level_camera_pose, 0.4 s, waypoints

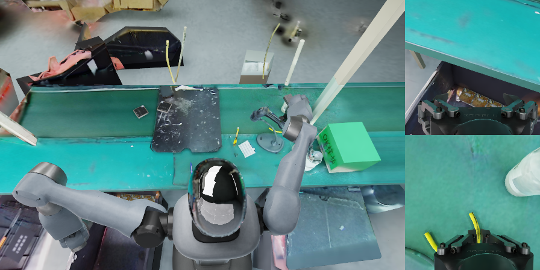R 502 1218 767, 1 98 18, 95 -7 32, 9. L -582 1182 238, -15 81 56, 94 -5 33, 98. Camera 1230, -2 87 49, 100 2 0
R625805442501598518595493532009 L354796310485581556594495533098

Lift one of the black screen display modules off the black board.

R626805441501599517595493532000 L361786337493575566599499512103
